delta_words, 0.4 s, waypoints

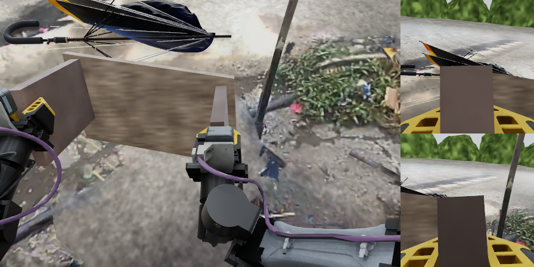R 27 467 312, 6 -6 100, 99 -11 -7, 25. L -323 442 365, 4 0 100, 99 -11 -4, 24. Camera 704, -1 83 55, 100 2 0

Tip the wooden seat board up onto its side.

R left 11 down 29 near 47 tipnear 6 cw 1 tipright 2 close 5 L left 13 down 37 near 51 tipnear 7 cw 2 tipright 2 close 5
